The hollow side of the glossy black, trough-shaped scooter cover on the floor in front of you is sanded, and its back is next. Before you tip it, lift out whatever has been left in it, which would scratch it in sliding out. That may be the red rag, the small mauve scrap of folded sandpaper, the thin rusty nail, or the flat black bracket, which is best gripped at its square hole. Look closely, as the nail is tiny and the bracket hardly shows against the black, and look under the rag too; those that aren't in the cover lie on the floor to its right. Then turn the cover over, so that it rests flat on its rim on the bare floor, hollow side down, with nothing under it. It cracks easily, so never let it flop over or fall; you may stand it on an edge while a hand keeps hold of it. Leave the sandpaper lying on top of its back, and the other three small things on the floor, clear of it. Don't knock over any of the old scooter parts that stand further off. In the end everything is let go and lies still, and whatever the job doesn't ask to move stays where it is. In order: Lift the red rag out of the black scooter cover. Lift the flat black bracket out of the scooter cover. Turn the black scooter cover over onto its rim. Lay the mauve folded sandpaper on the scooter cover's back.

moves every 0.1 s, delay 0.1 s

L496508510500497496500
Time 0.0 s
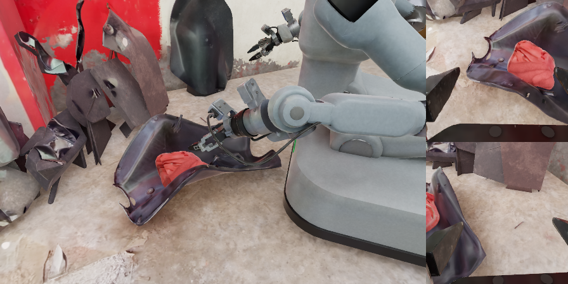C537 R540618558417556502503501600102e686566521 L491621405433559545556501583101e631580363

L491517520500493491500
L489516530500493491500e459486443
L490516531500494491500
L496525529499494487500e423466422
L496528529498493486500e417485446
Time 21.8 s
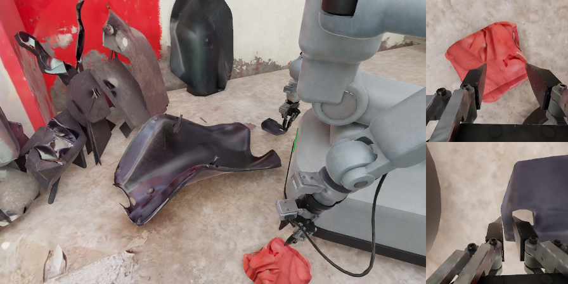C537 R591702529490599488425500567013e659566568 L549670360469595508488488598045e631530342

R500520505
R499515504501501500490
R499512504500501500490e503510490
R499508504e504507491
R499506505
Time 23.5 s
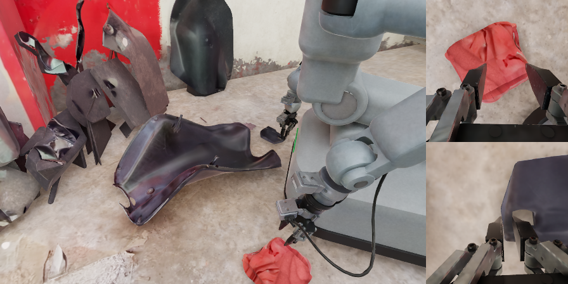C537 R591713530490599489428500569013e660576562 L549670360469595508488488598045e631530342

hold
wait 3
R500500501501501500514
R500500500501501500513
R500499498500500500510
hold
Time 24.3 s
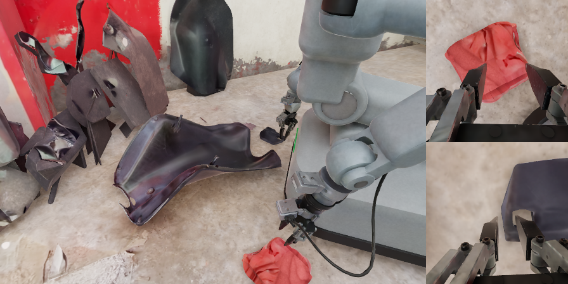C537 R591713530490599489428500569024e660574562 L549670360469595508488488598045e631530342

hold
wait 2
R500476502
R500452504
R483451506496500502500
R470462505492501502500
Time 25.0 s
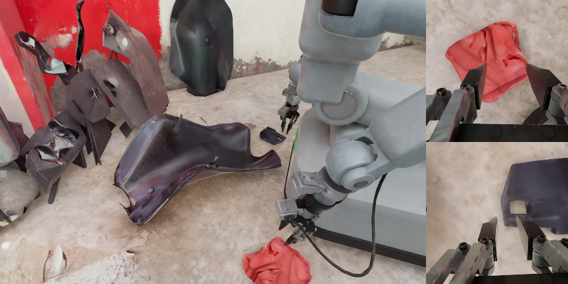C537 R591702531490599488428501569024e660568566 L549670360469595508488488598045e631530342

R464475511492502502500
R463484511493501503500
R464489512493501502500
R465489512493502501500
R462489515493502502500
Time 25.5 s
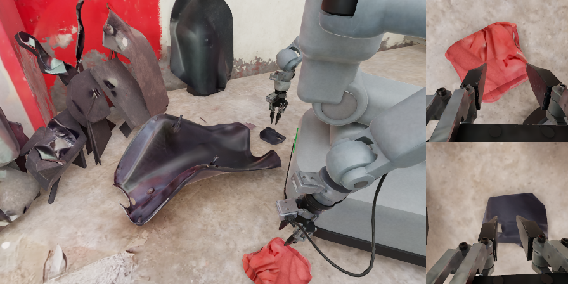C537 R575691534488596474429510570024e655565572 L549670360469595508488488598045e631530342

R463489514493502502500
R464489514493503502500
R464489512492502502500
R464489512493502502500
R464490512493503502500
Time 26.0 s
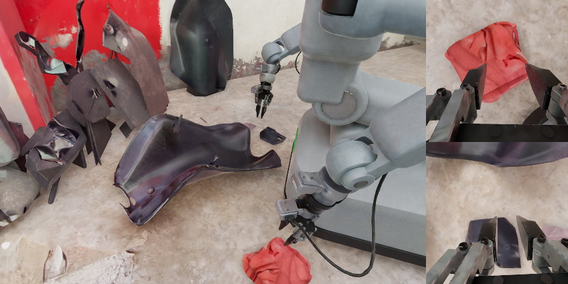C537 R556685540484590460431519570024e646572574 L549670360469595508488488598045e631530342

R465490510492502502500
R465490511492502501500
R464489511492502501500
R464489511492502502500
R464491509492503502500
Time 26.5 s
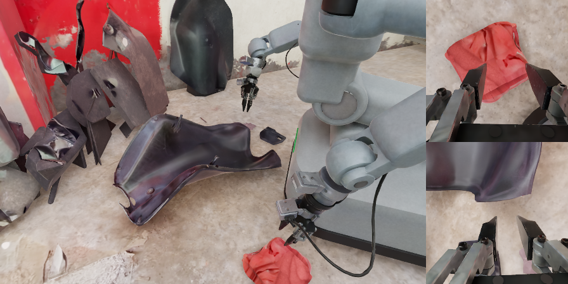C537 R539679544481583447432528568024e635580574 L549670360469595508488488598045e631530342

R464492507491503501500
R463494501490502500505
R462496499490502499505
R463499493489502498509
R465501490489502498507
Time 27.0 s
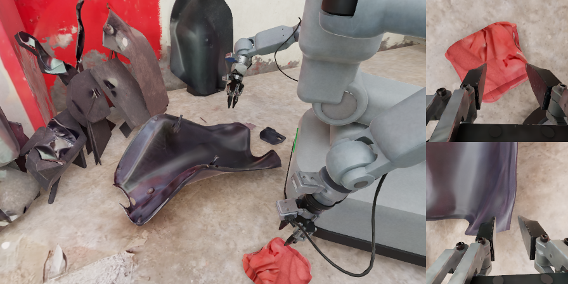C537 R521676543480572434435541564030e618589572 L549670360469595508488488598045e631530342

R468505485489502497515e457509495
R470507482489501497512e456506495
R474508482490500496507
R482506488493501497500
R484505491494501498512
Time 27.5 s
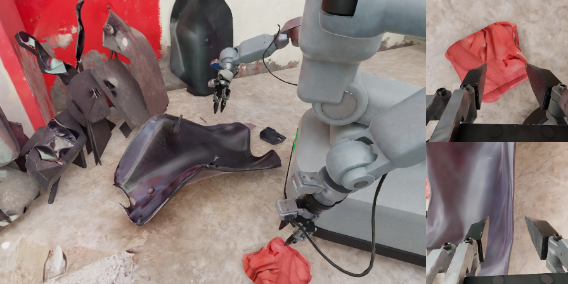C537 R508678535482560422438554557044e599594568 L549670360469595508488488598045e631530342

R485504491494501498512
R484504488494501498508e474498496
R489504492495501498500e478495499
R493505496498500498500
R493503495497500499500
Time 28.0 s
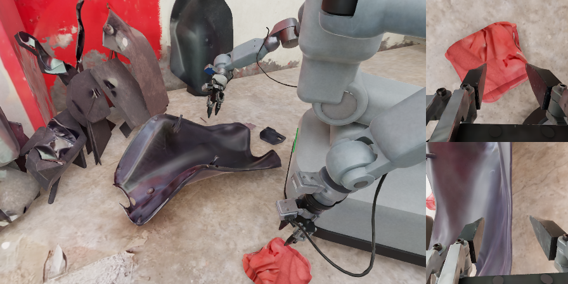C537 R501680530483553417440561552055e588595565 L549670360469595508488488598045e631530342

R493501495
R494501496498501499500
R494501496e488495500
R494501495498500499500e485494500
R497502498499499499500
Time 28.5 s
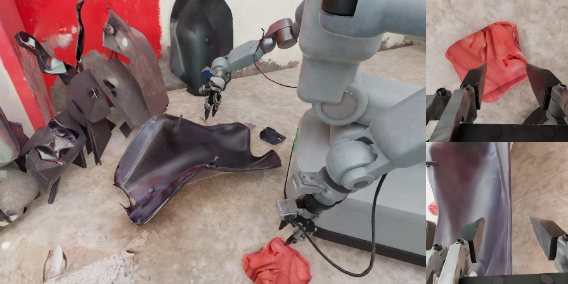C537 R498680527483550415441564550055e582594563 L549670360469595508488488598045e631530342

R497501499
R498500499
hold
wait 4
R496506487
R495513476
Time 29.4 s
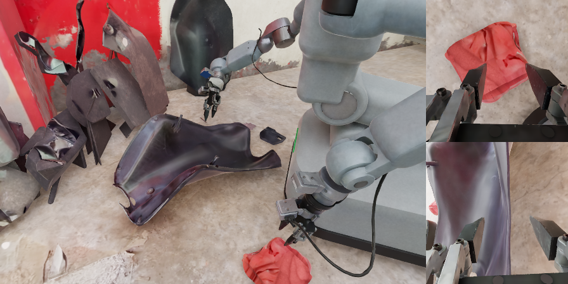C537 R497681526483550415442564549055e579594562 L549670360469595508488488598045e631530342

R496515472
R498514479
R499508490
R500507491
R500508491
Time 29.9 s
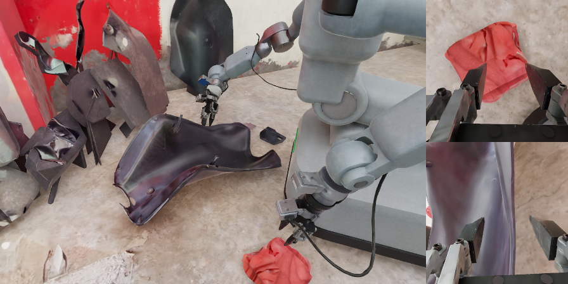C537 R495686516483549415441565549055e577597558 L549670360469595508488488598045e631530342

R500508489e495499498
R501507492e495498500
R502506495
R499504496
R499503494
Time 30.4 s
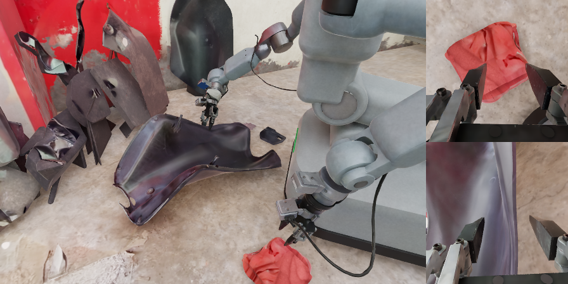C537 R494689512483549415441565549055e576597557 L549670360469595508488488598045e631530342

R499504494
R500504495
R500503496500500500460
R501502499500500500460
R501502500500500500460
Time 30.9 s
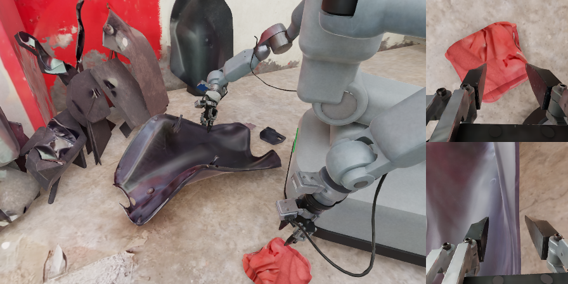C537 R494690509483549415441564549035e575598555 L549670360469595508488488598045e631530342

R501501500500500500474
R501501500500500500488
R501502500500500500488
R501502500500500500488
R501502500
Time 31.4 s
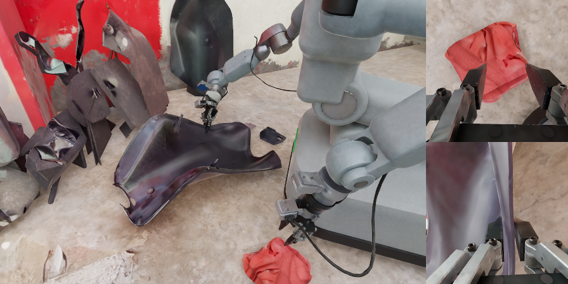C537 R494690509483549414441565548013e575597556 L549670360469595508488488598045e631530342

hold
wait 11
R497487500502497501490
R493473500504494502490
R488462500505493505490 L499500501
R483458501506493508490 L499499501500501500500
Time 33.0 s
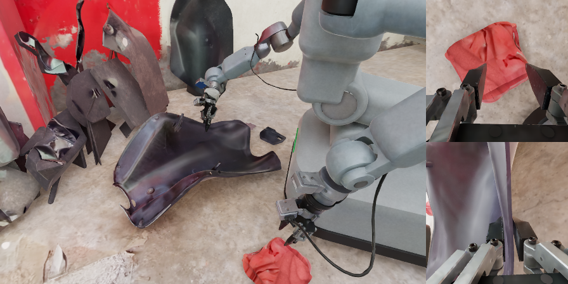C537 R493685509487552416438562548011e576596558 L549670360469595508488488598045e631530342

R482458500508492509490 L499499501501502501500
R486468498505494507490 L499499501
R485467497505494507490 L499499499500502501500e503502503
R484466497508493508491e495481516 L497498501501503501500e503502503
R484470497505495507491e494483514 L498499500
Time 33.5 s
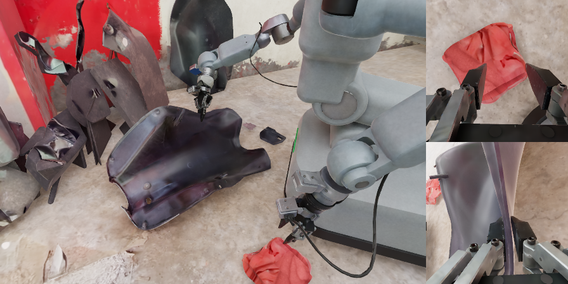C537 R487670509490563423425547548011e578589566 L549670361468594511491485599045e631529342

R484470496505494508491 L497498499500503501500
R482469495508493509491 L497497501501504502500
R484473496505495507491 L498498500501503501500
R482473495504494507491 L498499500501503501500
R480472494507492509491 L496497502502505502500e503502502
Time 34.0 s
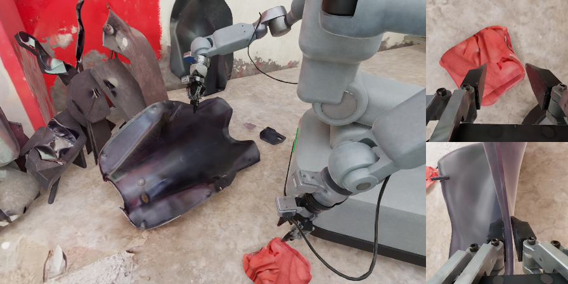C537 R481661507490569429417534545010e574583570 L547669362467593514496484599045e630529342

R472465490508491512491 L496496502503507503500e503501503
R472465488508491512491 L494495502503507503500
R472468487507491511491 L494495502503508503500
R472469486507490512491 L494494503503508503500
R473472485506490512491 L495494503504509503500e501503501
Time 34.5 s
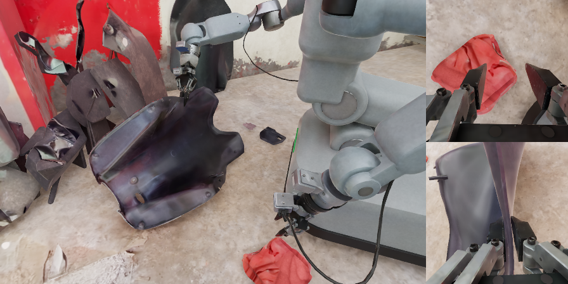C537 R468648503487578439406510534011e565577570 L545666365465590526511477597045e629528341

R474473485506490512491 L494493504504510504500e502506502
R474476484506490512490 L491493503504509505500
R475477484506490512490 L491493505505511505500
R477479484505490512490 L492493505505512505500
R479480484505490512490 L493493504505512505500e495508496
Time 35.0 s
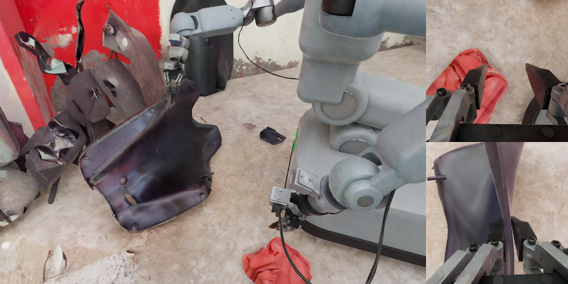C537 R458641497481582446402490519011e557572567 L541662369464584540530470590045e627529339

R481482484504490512490 L492492505505513505500e496511496
R482483483504490513490 L488490505506513506500
R484485484504490513490 L488489507506515506500
R485486484504490512490 L489489507505515507500
R488487483503490512490 L488486508505515507500e489511493
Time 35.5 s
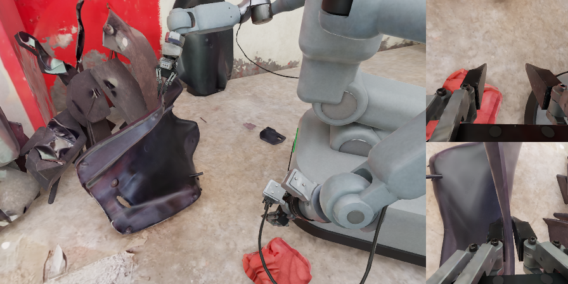C537 R449636492472582450405468501011e553570565 L538656374468575558555465576045e621532335

R490487483503489513490 L489485509505516507500e489512493
R496487486502489513490 L486483509504516509500
R501487488501490513490 L488482510504516509500
R509489491500491514490 L489480511503516509500
R514489493498491514490 L488479511502516510500
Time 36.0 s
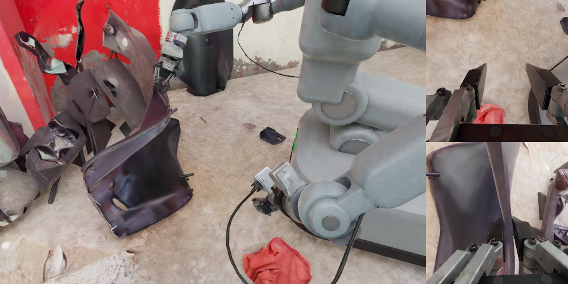C537 R446632487462577448416448484012e555570567 L533648380478566572579469552045e615535331

R521490497497491514490 L488477513502516510500
R523491500497492514490 L489475514502516510500
R526492503496492514490 L489473514501516511500
R528495505495492514490 L489472515501516512500
R530499509495493513490 L490470516500515512500
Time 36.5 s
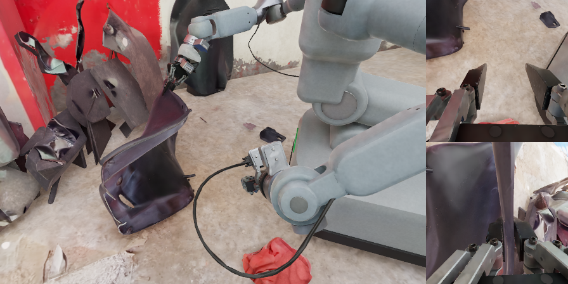C537 R458630488451561438438426476012e574572577 L528634387490560580596486523045e609536329

R532502510495494513490 L490469515499515513500
R533506511495495512490 L491468516499515513505
R533510513495495511490 L492468516499514513505
R521510510498497505490e524504503 L495480510499509508500
R520515512499499504490e523504502 L495480510498508508500
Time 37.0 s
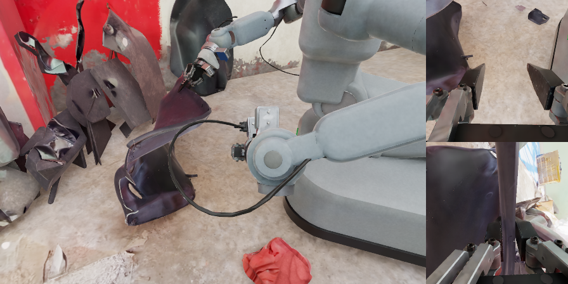C537 R471630493446543428458412480015e592573583 L524619394496559580600506501049e608535328

R526518516498499508490 L494473513498511511500
R522518515499500504490 L495478511499509509500e496492498
R520523517500500503490 L495479510499509509500e494491497
R525527521499500506490 L495473513498511511500
R520527520 L495479510499508508500
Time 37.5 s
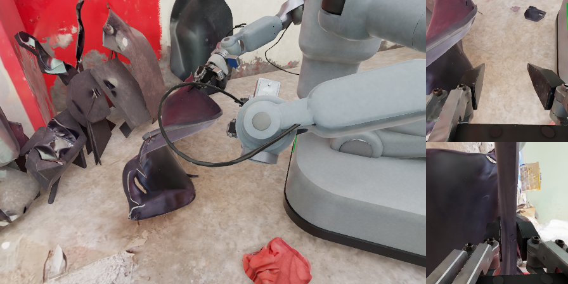C537 R481631496443527423474404487017e601574583 L521607400499561579596522483049e607534327

R519531522501502502490 L495479511499509508500
R525537526500502506490 L494473513498511511500
R520536525501503502490 L494478511499508509500
R519542527502504501490e508500500 L495482509499508508505e492494497
R500500500500500500490 L500500500500500500505
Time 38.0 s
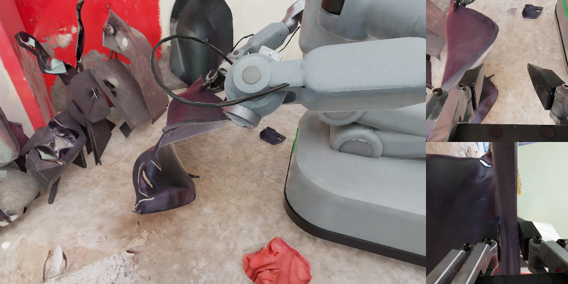C537 R490633498441513420485401495019e607576583 L519598404502563578589534470050e605535327

R500500500500500500490 L500500500500500500500
R498500501502499503490
R498501502 L499497501
R496501501
R497501501
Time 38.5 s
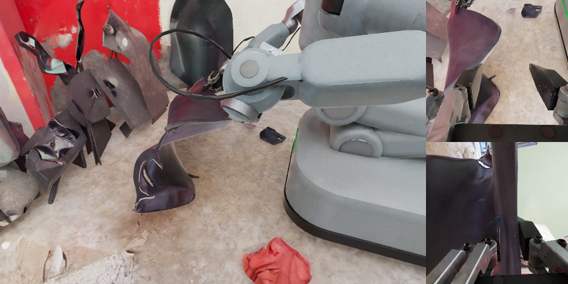C537 R490633498441511420487401496019e607575583 L519597404502563577589535469054e603533326

R497501501
R497501501
R508504504 L498493500498507503500
R518508507 L497487499495513507500
R524511508 L494484499494514509500
R523511507501501500483 L495484499494514508500
R523511507500501500484 L495484499495515508500e476494493
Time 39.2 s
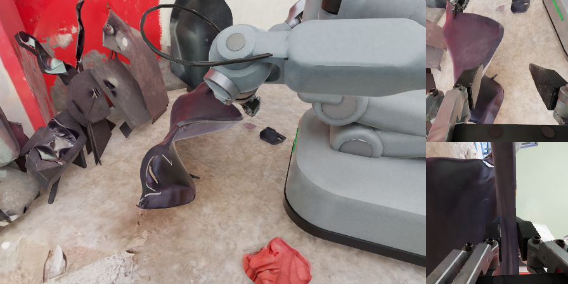C537 R497636500440511420487401496016e611574584 L519592404509569572578540452054e599533324

R523512507499500501485 L494484498495515508500e476492494
R522512506499500502486 L497492498496508504500
R522512505499500502487 L498497500
R522512505
R521512505499500502490
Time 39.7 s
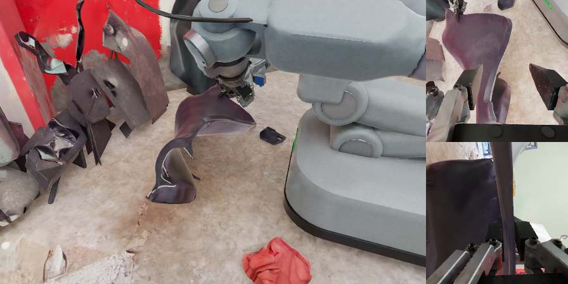C537 R509643504440509421490401496013e616573584 L517587404514574566566543438054e591532323

R519512504498500503490
R516511503
R512509503499500501490
R506504501
R504504501
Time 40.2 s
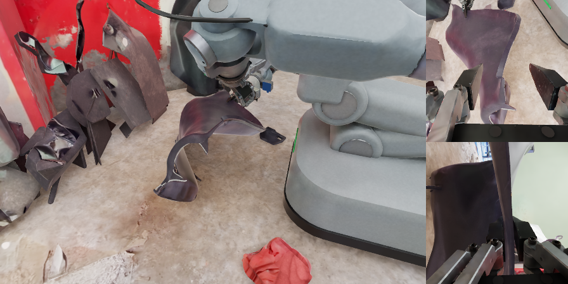C537 R517648506439505421494400498011e618574583 L517587404514574566566543438054e591532323

R504504501500500501490
R505504501
R504503501499500501490
R503502501
R503503500
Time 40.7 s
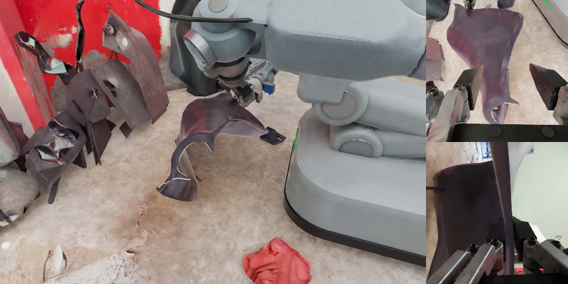C537 R520651507439504421495400499011e618575582 L517587404514574566566542438054e591532323

R503502500
R503502500500500501490
hold
hold
R498498499
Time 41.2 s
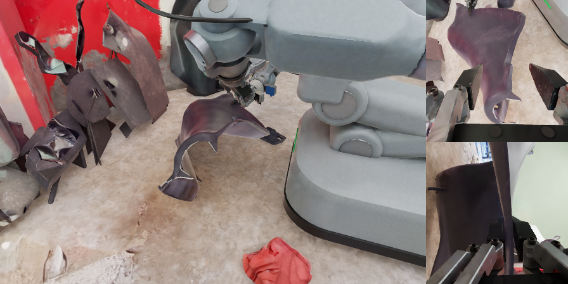C537 R522652507439503421496400499011e619576582 L517587404514574566566542438054e590532322

R498498499
R498498499
R498498499
R498498499
R499498500
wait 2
L499512506497500498500
L499524512494500497500
L502530518493501495500
L503532518493501495500
L503527516495501496500
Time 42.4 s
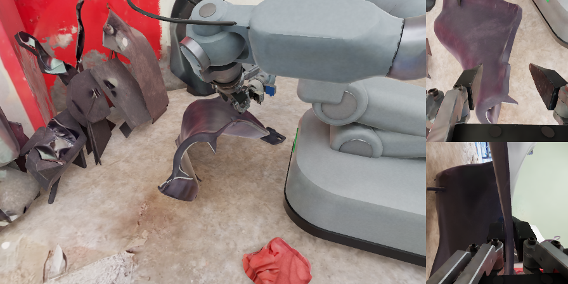C537 R522652507439503421496400499011e619576582 L516597408517579559568534435054e583531321

L505524516497501497500
L505522515
L507519514e491506500
L506516511e493508500
L504512510500500499500
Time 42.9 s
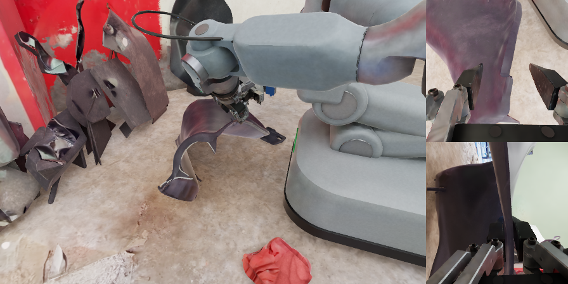C537 R522652507439503421496400499011e619576582 L518609415520581555569529433054e575531321

L503507506
L502506506
L502507505
L503506505
L503506504
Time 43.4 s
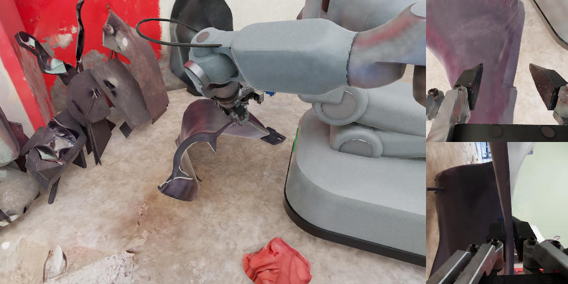C537 R522652507439503421496400499011e619576582 L519613418520581555569528433054e572532321

L503506504e499506500
L503505504e499506500
L501504505
L501503504
L501501502500500500460
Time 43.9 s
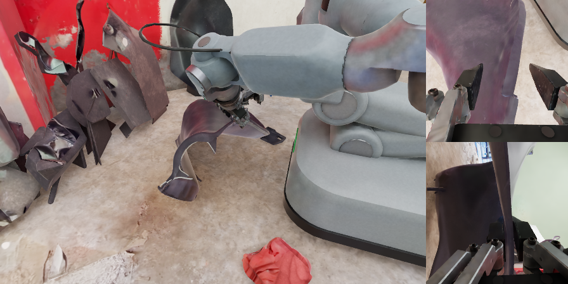C537 R522652507439503421496400499011e619576582 L519615419520581555569528433054e571533321

L501500501500500500460
L500500501500500500460
L500500500500500500475
L500500500500500500489
L500500500500500500491
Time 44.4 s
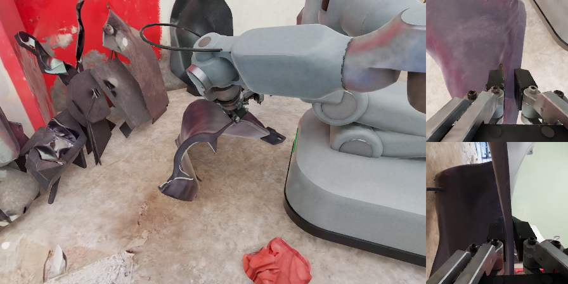C537 R522652507439503421496400499011e619576582 L520615420521581555569528433010e571533321

L500500500500500500491
L499500500500500500491
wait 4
R500501500500500500531
R500501500500500500531
R500502500500500499524
R502505499501500499508
R502504499
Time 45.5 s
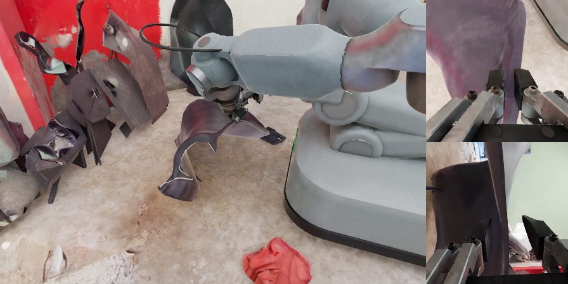C537 R521651508439502421497400500039e618576582 L520616420521581555569528433010e570533321

R503503498
R503502498
R502502499
R510501512
R518500524
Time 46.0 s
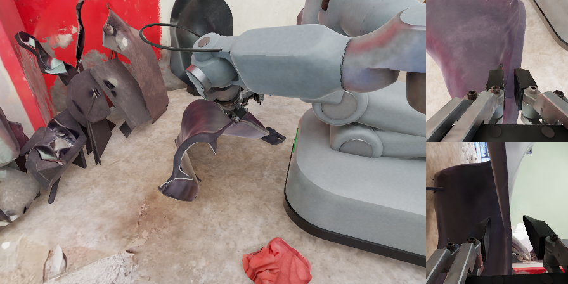C537 R522650508439502421497400500040e619575582 L520616420521581555569528433010e570533321

R524502530
R524501528
R526501526
R526501526501500498500
R523510525504497494500 L511500508497502505491
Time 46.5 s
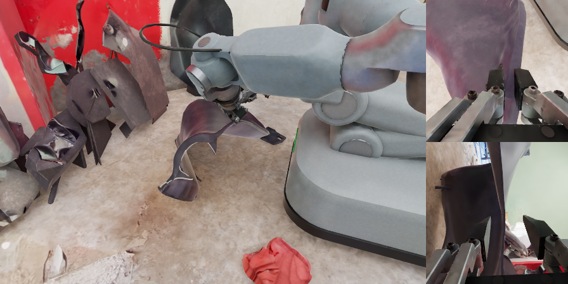C537 R533650521439503421497400499040e623570585 L520616420521581555569528433010e570533321

R520516525506495491500 L521500515494504509491
R512521526508493489500 L517497514494508510491
R508526525510492487500 L506495508495510510492
R504526525510492487500 L499501498496510510492
R505526525510492487500 L498508492497511510492
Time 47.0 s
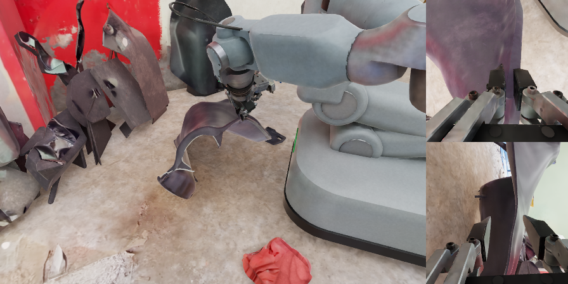C537 R542661532452524416478404485040e622564587 L524616422512589544557530423008e572533321

R504527524511493487500 L497514487498510510492
R504526522511493487500 L497517485499510510492
R505524521512494487500 L496520484501509510493
R504523522513496487500 L495522483501509510493e526505502
R507520520515498488500 L494524481501509508493e523506502
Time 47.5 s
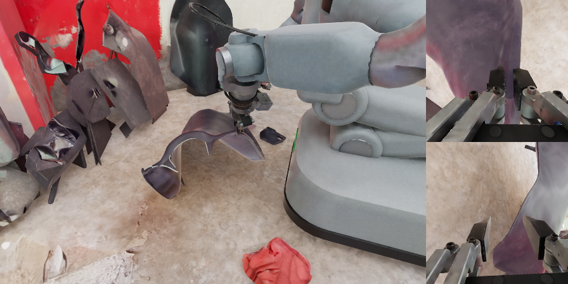C537 R546676544473553420456419461040e614560590 L520626413500592540532537413008e581533321

R508519518516499489500 L492525481502509508493
R506514512515501491507 L491526482503508508493
R504511509516503492507 L491526483503507507493
R504507507516505494508 L489526483504507507493e500494500
R501504504515505496505e508482503 L488526483504507508493e493490499
